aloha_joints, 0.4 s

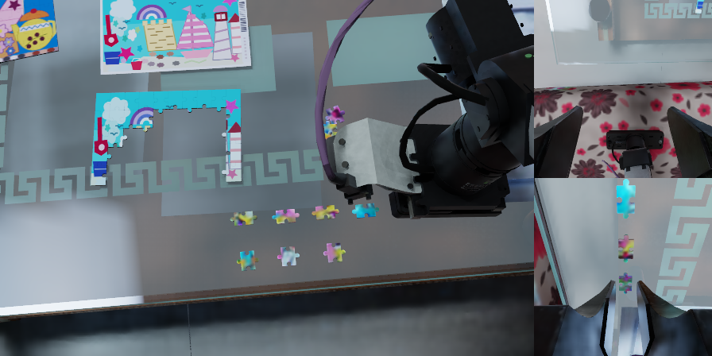R joints 14 113 82 -55 -17 -77, 355 -191 18, -2 29 -96, 100 3 -1, 22. L joints 10 85 111 -87 6 9, 277 340 294, 50 -1 -87, -1 -100 1, 87. Camera 155 -28 704, 32 1 -95, -7 -100 -3
[0.182, 1.482, 1.933, -1.511, 0.099, 0.163, 1.00, 0.245, 1.977, 1.422, -0.955, -0.296, -1.337, 0.25]

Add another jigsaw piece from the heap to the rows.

[0.182, 1.482, 1.933, -1.511, 0.099, 0.163, 1.00, 0.269, 1.910, 1.453, -0.898, -0.255, -1.063, 0.25]
